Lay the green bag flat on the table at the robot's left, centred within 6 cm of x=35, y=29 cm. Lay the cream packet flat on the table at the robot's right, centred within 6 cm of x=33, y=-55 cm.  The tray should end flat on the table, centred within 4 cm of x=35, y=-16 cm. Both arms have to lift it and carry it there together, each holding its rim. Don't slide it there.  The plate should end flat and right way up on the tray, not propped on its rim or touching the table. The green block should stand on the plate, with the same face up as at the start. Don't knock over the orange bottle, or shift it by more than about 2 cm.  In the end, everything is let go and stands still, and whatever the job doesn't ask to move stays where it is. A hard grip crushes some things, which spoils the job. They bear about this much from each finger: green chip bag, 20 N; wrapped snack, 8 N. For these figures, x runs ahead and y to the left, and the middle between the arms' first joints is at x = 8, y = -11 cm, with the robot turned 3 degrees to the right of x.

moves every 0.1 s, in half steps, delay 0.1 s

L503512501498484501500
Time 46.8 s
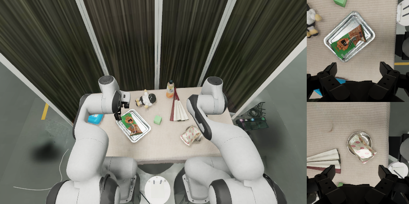C557 R574734376501600497500497400085e572647260 L448730377503600501502501400085e447648258

L505526504495468503500
L508538505493454504500
L510550508490446504500
L512556509490444504500
L512558509490442504500
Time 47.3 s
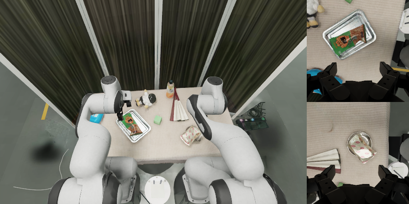C557 R574734376501600497500497400085e572647260 L449734378501600498525498403085e449646261

L510558508490442504500
L511558507490442504500
L511558507492442502500
L511558507492442502500
L511556507491440501500
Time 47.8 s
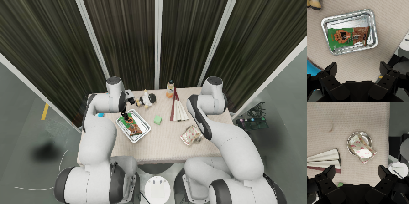C557 R574734376501600497500497400085e572647260 L451742379500600493557495418085e453644268

L511556507491440501500
L511556507490440504500
L511556507490442504500
L514556508490442504500
L514556508492442502500
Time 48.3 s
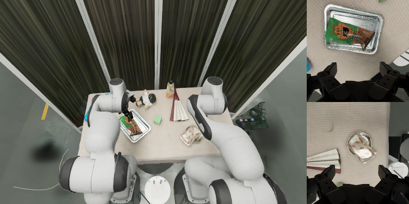C557 R574734376501600497500497400085e572647260 L452750380500599488582493443085e455642276

L513554510491440501500
L513554510491440501500
L513554510489440502500
L513554510490442504500
L515552512490442504500
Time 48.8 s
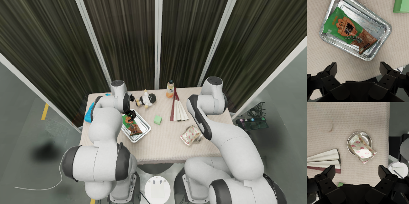C557 R574734376501600497500497400085e572647260 L454758381503599484597493476085e455640285

L516552514489442502500
L516550514491442501500
L517550516491440501500
L517550516491440501500
L518550515489440502500
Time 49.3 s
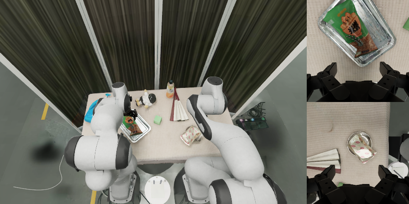C557 R574734376501600497500497400085e572647260 L455765382506598481600495507085e455640292

L518550515489442502500
L518552515489442502500
L516552514491442501500
L515552512491442501500
L513558510493456500500
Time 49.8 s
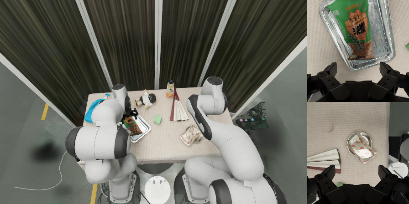C557 R574734376501600497500497400085e572647260 L457774383511597479590499544085e452640302

L514560508494470499500
L513558506496482498500
L513554502496488498500
L512546500497492499500
L509538499499494498500
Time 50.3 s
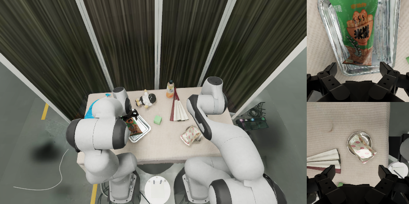C557 R574734376501600497500497400085e572647260 L458782384514597479584500554085e450641309

L506534499
L505532497
L505530497
L504532495
L503526493
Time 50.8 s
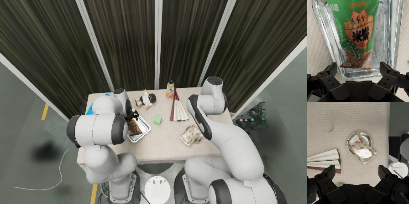C557 R574734376501600497500497400085e572647260 L458786384514597479584500555085e449642313

L503522493
L503516493
L503512493
L503512493
L503510493
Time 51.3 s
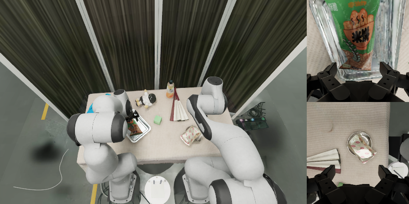C557 R574734376501600497500497400085e572647260 L459787384515597479583499555085e448642315

L501510494
L500508496
L499504498
hold
hold
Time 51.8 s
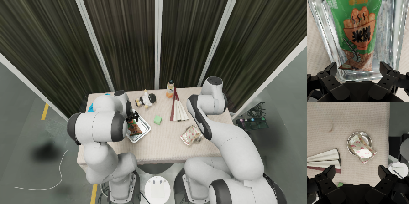C557 R574734376501600497500497400085e572647260 L459789383515597479583500556085e448642316

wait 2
L499514503
L499528506
L500544500
L503558493
L504562488
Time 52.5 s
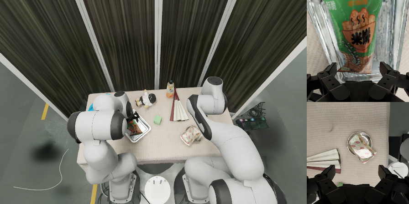C557 R574734376501600497500497400085e572647260 L459793384515597480582499557085e447644319

L506564487
L505554490
L505544492
L502528496
L502516499
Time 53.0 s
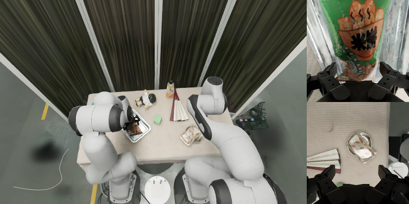C557 R574734376501600497500497400085e572647260 L460801382516597479582499557085e445646327

L500506500
hold
L499502503499504503490
L499502503499504503490
L499502503499504503493
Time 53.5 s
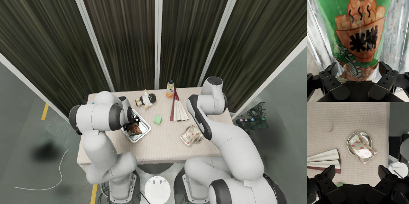C557 R574734376501600497500497400085e572647260 L460802382515597479583499556076e444647328

L498502501
hold
hold
hold
hold
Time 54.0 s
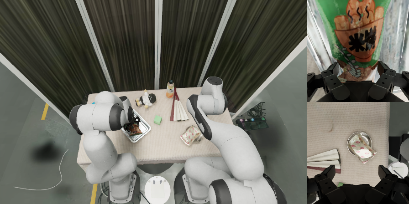C557 R574734376501600497500497400085e572647260 L461803382514597479583500555076e445647328

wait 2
L497480499
L497456499
L497434499
L498414501
L500422500
L503438498
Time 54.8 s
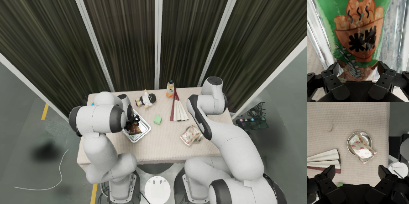C557 R574734376501600497500497400085e572647260 L459797383513597477584501555076e446645325

L506458494
L508474490
L509480488
L509482488
L507482489
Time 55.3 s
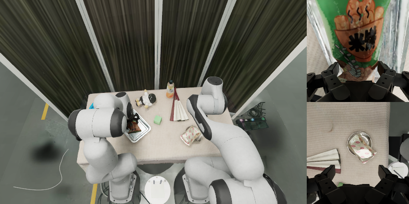C557 R574734376501600497500497400085e572647260 L459793383514597478583501556076e447644320

L505486490
L502490492
L500494496
hold
hold
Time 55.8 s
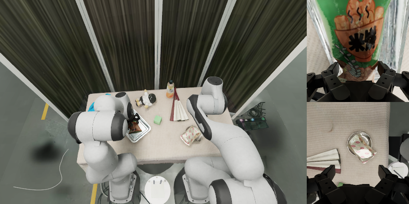C557 R574734376501600497500497400085e572647260 L460791382514597479583500555076e448643317

L498504501
L499504503
L501504502
L502504503
L502504503
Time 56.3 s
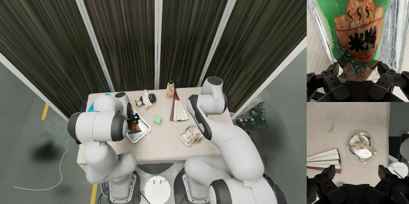C557 R574734376501600497500497400085e572647260 L460791381514597479583500555076e448642316

L502504503
L502504503
L487504482
L472504463
L454502441
L439498427
L432492424
L423488428505500504500
L415486435507500503500
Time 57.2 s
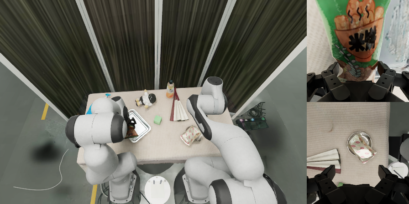C557 R574734376501600497500497400085e572647260 L451793370516596476583500555076e448641312

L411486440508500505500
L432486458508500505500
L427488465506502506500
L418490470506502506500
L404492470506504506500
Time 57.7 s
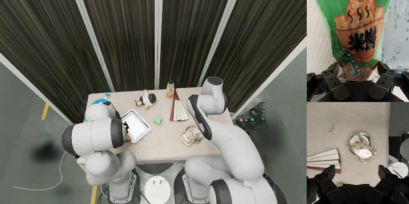C557 R574734376501600497500497400085e572647260 L439792362516596477583499556076e448640306

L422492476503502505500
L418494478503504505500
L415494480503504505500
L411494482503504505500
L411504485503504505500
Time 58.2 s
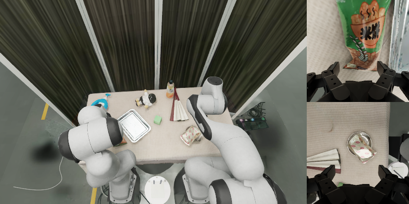C557 R574734376501600497500497400085e572647260 L425792358516596478583499556075e445640304

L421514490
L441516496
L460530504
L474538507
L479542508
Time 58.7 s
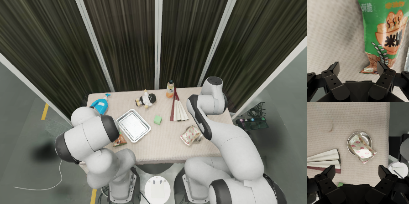C557 R574734376501600497500497400085e572647260 L416794356515597479583499556075e442640306

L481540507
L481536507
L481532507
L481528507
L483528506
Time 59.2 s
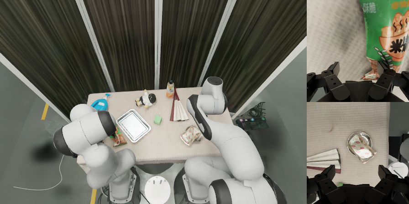C557 R574734376501600497500497400085e572647260 L416799356516597479583499556075e438642311

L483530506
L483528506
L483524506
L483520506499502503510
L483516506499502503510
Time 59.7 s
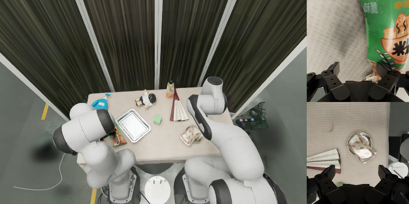C557 R574734376501600497500497400085e572647260 L416800356516596479583499556077e437642313

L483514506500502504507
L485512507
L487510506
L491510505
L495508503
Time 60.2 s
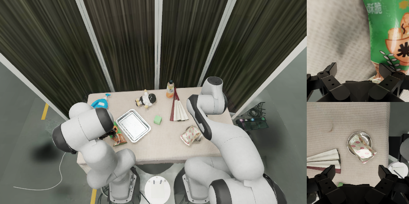C557 R574734376501600497500497400085e572647260 L413802356514597479584499554085e435643315

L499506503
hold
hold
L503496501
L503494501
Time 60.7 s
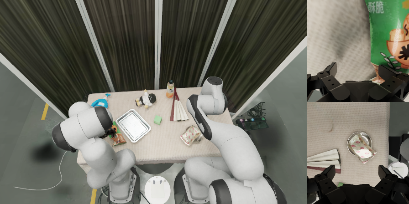C557 R574734376501600497500497400085e572647260 L413803356514597479583500555085e434644316

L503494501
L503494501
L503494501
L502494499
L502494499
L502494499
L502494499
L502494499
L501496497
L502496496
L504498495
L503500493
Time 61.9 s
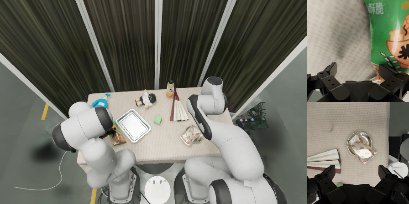C557 R574734376501600497500497400085e572647260 L413802357513597479584500555085e435643315

L505500492
L505500492
L502482496
L500462500
L499440506
L497422511
L519428523
L539440532
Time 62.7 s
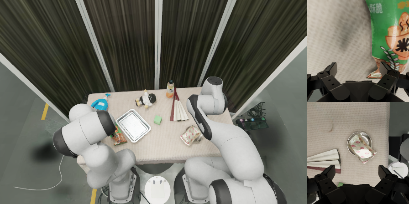C557 R574734376501600497500497400085e572647260 L413794357514596477584501555085e439641309

L539462530
L548482529502498499500
L547494523
L546500521
L542502519
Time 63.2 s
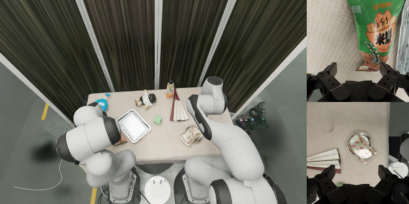C557 R574734376501600497500497400085e572647260 L421790361513597478584501554085e445640304

L535500518
L529500517
L527500516
L524500516
L524500516
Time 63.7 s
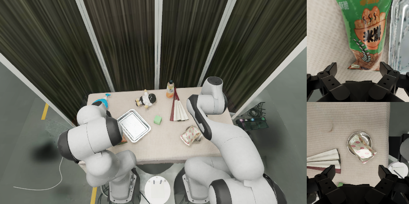C557 R574734376501600497500497400085e572647260 L426790362513597477584501554085e446640304

L524500516
L519500516
L513500513
L510500513
L506500510
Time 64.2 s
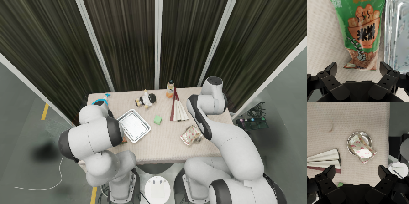C557 R574734376501600497500497400085e572647260 L428790363513597477584501554085e446640304

L506500510
L506500510
L505500511
L502500511
L499500510
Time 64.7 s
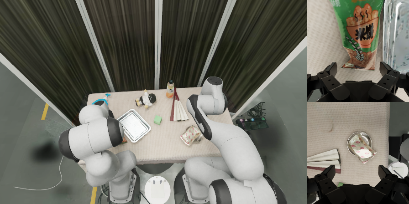C557 R574734376501600497500497400085e572647260 L429790363514596478583501555085e446640304

L498500508
L497500507
L496502505
L498502504
L498504501
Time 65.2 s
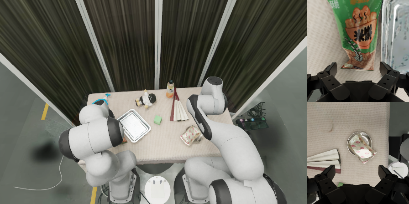C557 R574734376501600497500497400085e572647260 L429789364514597479583500555085e446640305

hold
hold
hold
hold
hold
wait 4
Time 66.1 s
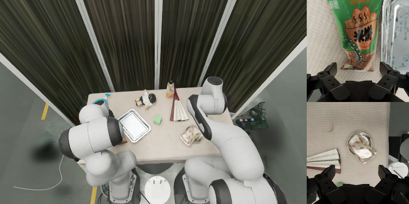C557 R574734376501600497500497400085e572647260 L429790364514597478583500555085e446640306

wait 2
L502514503499494498500
L503528505499490498500
L505528504499490498500
L506534501499492498500
L506534499498494501500
L506532499
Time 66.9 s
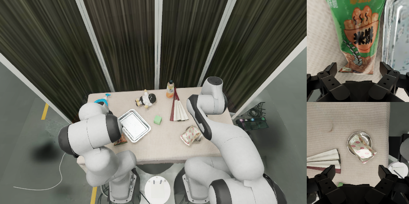C557 R574734376501600497500497400085e572647260 L430794365515597479582499558085e444641309

L506524499
L507522496
L507518496
L507518496
L509520495
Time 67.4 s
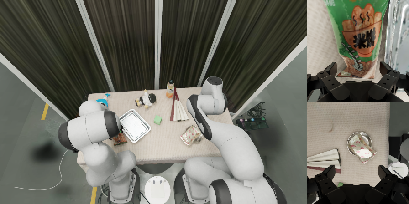C557 R574734376501600497500497400085e572647260 L430798364516597479582499558085e442642314

L509518495
L509514495
L507508496
L505504497
L505502497
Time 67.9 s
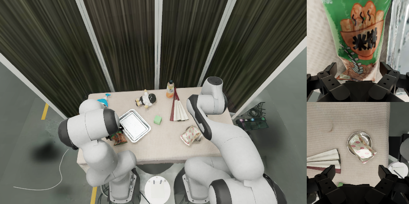C557 R574734376501600497500497400085e572647260 L430801364516596479582499558085e440643316

L505500497
L505500497
L505500497
L503500498
hold
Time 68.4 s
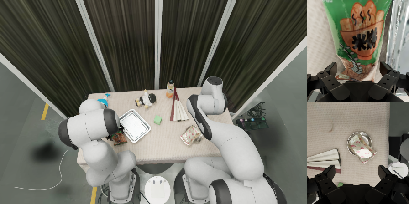C557 R574734376501600497500497400085e572647260 L431801364516597479580500559085e441643316

hold
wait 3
L499504498
L498510497500502500500
L500516496
L500522496500504500500
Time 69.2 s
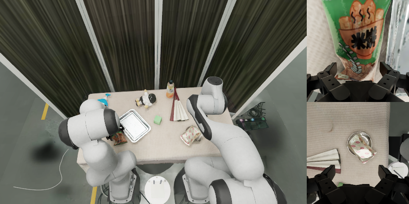C557 R574734376501600497500497400085e572647260 L431801364515597479580500559085e441643317

L501520497
L499516498
L498510501
L498506501
L497502502499504498490
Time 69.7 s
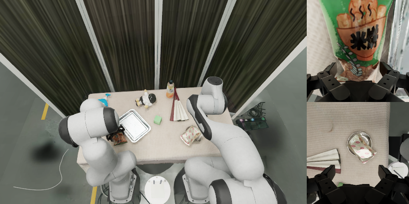C557 R574734376501600497500497400085e572647260 L432803363515597479581500559085e440644319

L497502502499502498490
L497500502499502498493
hold
hold
hold
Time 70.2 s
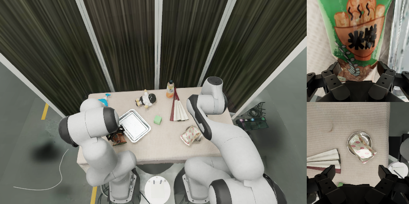C557 R574734376501600497500497400085e572647260 L432803363515597479581500558076e440644319

hold
hold
hold
hold
L500480500
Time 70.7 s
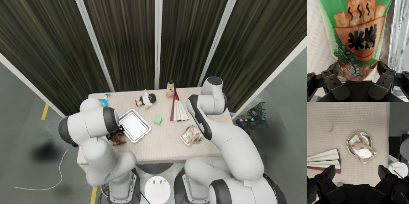C557 R574734376501600497500497400085e572647260 L431803363515597479582500558076e440644319

L500456500
L500434500
L500416500
L499424498
L500440496505500504500
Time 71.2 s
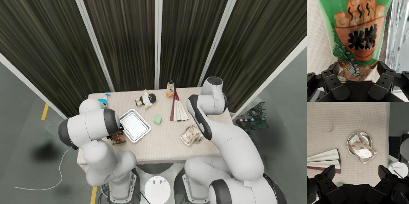C557 R574734376501600497500497400085e572647260 L431797364516596477582500557076e441643315

L502460492505500504500
L504476488
L507484484
L507486484
L506484487
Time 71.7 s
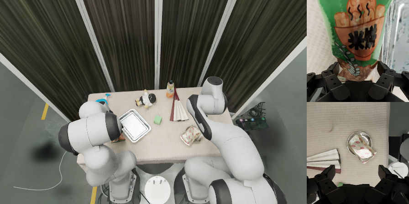C557 R574734376501600497500497400085e572647260 L431794365516596477582500557076e444641310

L505484492
L503488498
L503492501
L504498502
L504502502
